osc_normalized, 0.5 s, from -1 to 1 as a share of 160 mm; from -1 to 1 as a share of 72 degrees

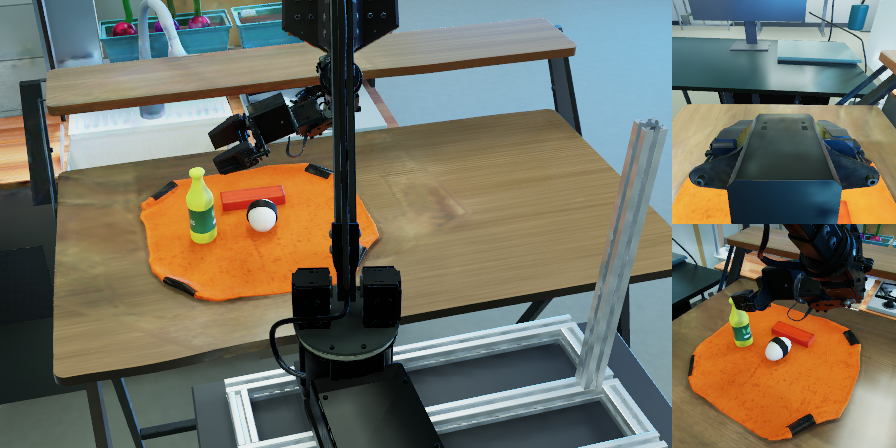R 344 63 126, 2 95 -31, 100 -2 1, 56. Camera -570 167 661, 79 -22 -58, -26 -96 0

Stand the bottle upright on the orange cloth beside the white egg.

[0.002, -0.003, 0.001, 0.000, 0.000, 0.000, -1.00]
